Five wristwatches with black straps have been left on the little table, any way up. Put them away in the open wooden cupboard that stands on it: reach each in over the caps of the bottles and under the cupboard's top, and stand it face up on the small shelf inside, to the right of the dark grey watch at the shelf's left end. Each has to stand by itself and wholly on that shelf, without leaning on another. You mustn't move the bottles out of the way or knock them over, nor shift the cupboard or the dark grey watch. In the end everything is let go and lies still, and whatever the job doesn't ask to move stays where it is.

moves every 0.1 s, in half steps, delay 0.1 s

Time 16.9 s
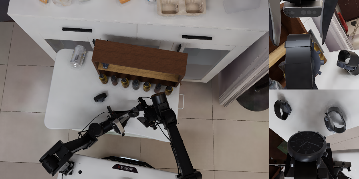C577 R499803290435576507542544421045 L495811292588497547543546422021

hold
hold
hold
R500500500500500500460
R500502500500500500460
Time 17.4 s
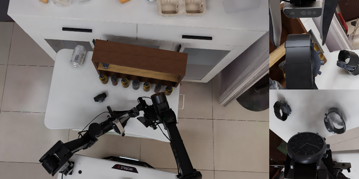C577 R499803290435576507542544421030 L495811292588497547543546422021

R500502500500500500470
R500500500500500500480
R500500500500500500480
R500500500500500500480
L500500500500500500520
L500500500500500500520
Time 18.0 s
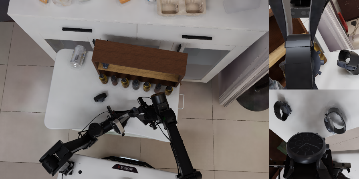C577 R499803290435576507542544421021 L495811292588497547543546422023

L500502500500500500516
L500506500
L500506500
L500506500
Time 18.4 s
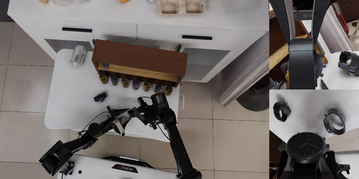C577 R499804290436576507543543421021 L495811292588496547544546423039

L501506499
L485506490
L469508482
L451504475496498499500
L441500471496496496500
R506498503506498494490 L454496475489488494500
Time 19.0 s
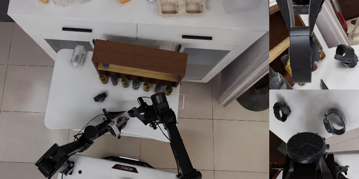C577 R499803290435576507543543421021 L487812288587498549544545423039

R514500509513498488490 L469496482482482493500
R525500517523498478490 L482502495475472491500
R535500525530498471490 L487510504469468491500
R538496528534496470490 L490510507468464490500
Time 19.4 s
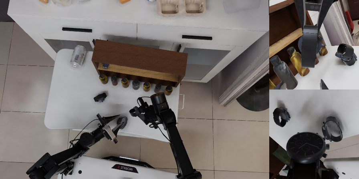C577 R503804292445582515550547427021 L483811285578500562559531425039

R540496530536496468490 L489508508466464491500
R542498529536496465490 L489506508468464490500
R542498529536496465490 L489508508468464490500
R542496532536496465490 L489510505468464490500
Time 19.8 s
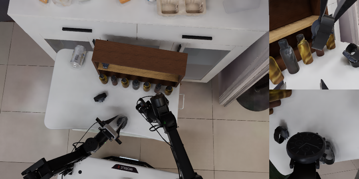C577 R509805296459587528560549437021 L482812285566508575573515434039

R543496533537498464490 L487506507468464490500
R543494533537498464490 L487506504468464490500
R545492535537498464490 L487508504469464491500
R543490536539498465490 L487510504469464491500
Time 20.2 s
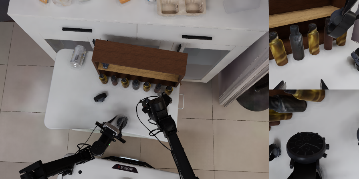C577 R516805300475586544572547449021 L482812286550519584586499449039

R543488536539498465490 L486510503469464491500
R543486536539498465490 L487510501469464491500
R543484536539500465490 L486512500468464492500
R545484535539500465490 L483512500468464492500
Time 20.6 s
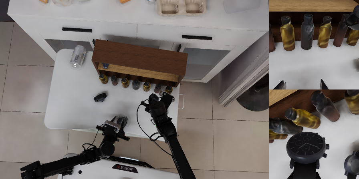C577 R523806305490579560582541461021 L481812286534533588594485469039

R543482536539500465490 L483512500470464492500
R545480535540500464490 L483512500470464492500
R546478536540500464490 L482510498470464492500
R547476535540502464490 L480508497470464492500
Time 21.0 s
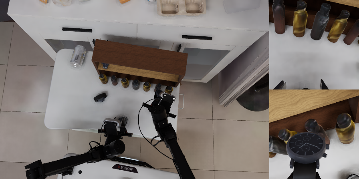C577 R529807309502566575591530471021 L481812286519549585597475493039

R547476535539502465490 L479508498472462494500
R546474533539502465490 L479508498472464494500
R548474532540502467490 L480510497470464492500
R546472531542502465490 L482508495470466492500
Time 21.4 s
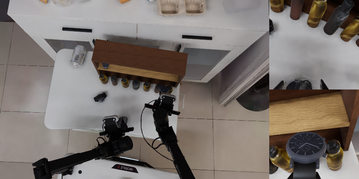C577 R536807315511547588597514481021 L479813286503565576593470521039

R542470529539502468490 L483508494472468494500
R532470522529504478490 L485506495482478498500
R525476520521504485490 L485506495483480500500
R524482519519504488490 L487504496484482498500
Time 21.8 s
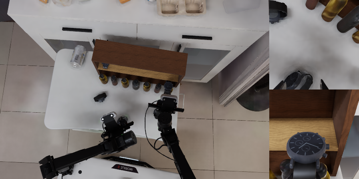C577 R540805318514533594599505484021 L478814286497573568588470536039

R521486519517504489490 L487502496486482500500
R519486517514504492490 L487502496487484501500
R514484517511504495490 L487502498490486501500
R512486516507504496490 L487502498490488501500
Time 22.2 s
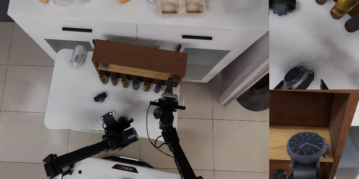C577 R542805321515527595599500484021 L478814286492579561583471548039

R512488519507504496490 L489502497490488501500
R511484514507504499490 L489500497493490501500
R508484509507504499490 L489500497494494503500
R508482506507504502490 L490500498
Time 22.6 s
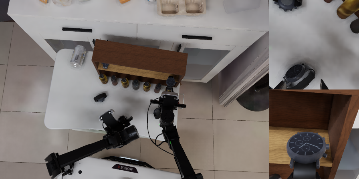C577 R542805323515526595599499484021 L478814286491582557580472553039

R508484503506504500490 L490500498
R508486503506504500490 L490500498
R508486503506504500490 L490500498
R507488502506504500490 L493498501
